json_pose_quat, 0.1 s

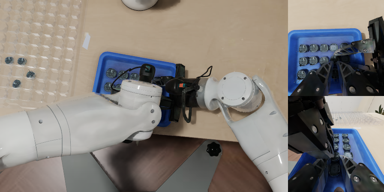R 461 -3 17, 7 81 -58, 100 -9 0, 25. L 450 8 34, 28 -7 -96, -16 -99 2, 8. Camera 296 19 869, 18 -1 -98, 5 -100 2
{"right": {"position": [0.461, -0.003, 0.017], "rotation": [0.310, -0.655, -0.600, -0.340], "gripper": 0.025}, "left": {"position": [0.450, 0.008, 0.034], "rotation": [0.022, 0.986, -0.080, 0.145], "gripper": 0.008}}

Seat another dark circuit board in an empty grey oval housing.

{"right": {"gripper": 0.021}, "left": {"position": [0.451, 0.007, 0.033], "rotation": [0.022, 0.986, -0.077, 0.146], "gripper": 0.023}}
